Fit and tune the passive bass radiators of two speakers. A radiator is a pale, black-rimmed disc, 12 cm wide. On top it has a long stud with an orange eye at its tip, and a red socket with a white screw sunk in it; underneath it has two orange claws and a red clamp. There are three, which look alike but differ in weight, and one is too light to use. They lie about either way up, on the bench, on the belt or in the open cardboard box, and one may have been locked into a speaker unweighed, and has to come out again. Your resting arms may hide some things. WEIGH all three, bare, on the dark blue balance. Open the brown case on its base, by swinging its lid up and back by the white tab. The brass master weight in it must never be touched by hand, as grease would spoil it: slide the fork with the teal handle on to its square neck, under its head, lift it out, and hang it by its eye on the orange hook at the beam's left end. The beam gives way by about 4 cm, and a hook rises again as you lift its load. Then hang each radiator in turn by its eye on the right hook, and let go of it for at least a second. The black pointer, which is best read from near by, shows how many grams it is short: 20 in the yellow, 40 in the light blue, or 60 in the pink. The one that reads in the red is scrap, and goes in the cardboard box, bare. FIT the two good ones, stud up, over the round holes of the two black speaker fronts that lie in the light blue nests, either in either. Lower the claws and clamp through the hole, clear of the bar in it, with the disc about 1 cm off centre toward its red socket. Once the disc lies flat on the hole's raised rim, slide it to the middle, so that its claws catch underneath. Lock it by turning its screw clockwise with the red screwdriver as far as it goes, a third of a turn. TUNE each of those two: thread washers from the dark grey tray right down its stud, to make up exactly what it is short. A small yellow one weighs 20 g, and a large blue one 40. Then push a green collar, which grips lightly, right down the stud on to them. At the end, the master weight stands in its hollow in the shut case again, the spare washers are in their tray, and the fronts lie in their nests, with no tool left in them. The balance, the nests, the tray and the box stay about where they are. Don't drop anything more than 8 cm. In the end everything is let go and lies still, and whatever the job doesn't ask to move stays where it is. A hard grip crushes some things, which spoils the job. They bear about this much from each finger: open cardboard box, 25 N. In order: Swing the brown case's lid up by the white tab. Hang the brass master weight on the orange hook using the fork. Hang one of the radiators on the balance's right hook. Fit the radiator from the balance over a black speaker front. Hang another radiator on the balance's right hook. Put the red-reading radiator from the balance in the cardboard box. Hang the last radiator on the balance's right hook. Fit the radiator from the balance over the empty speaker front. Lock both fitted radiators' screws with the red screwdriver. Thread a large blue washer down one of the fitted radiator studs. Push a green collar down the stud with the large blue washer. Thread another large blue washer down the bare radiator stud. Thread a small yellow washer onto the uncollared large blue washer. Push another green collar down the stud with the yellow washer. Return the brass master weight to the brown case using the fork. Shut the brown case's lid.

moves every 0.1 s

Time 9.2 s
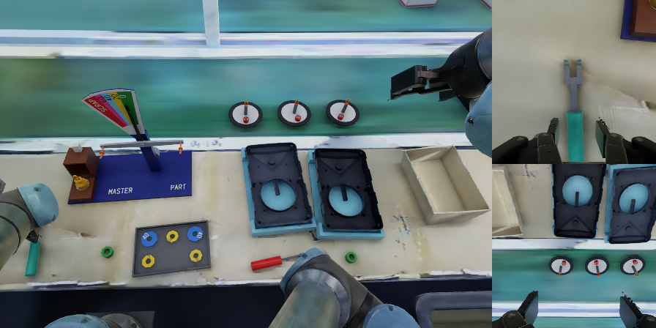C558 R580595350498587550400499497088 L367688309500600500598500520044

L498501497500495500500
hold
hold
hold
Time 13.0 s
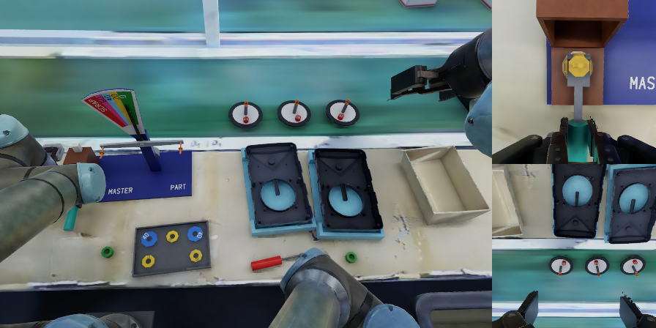C558 R580595350498587550400499497088 L388691336500600499600500509022

L500493507
L500489503
L500484500
L500482500
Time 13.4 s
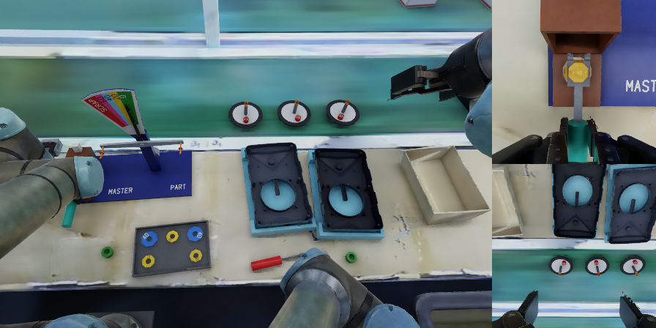C558 R580595350498587550400499497088 L388688337500600499600500509022

L504475496
L507470492
L517471479
L524477470
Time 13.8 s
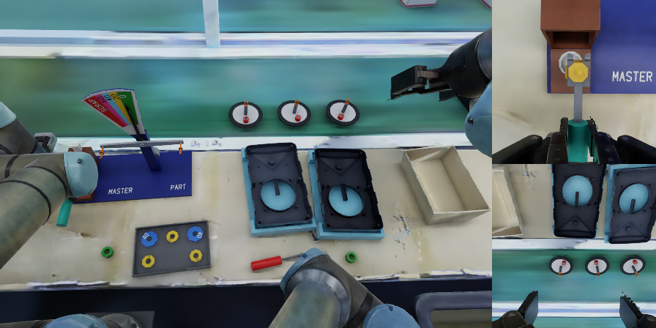C558 R580595350498587550400499497088 L392678333500600499600500509022

L533480466
L536479471
L540477488
L541476502
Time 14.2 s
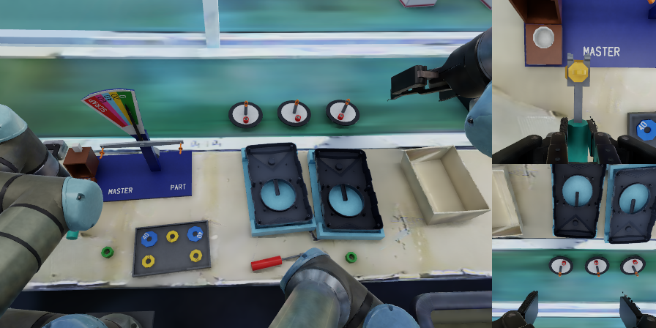C558 R580595350498587550400499497088 L405670325500600499600500509023

L536478517
L530481521
L517489523
L509494523
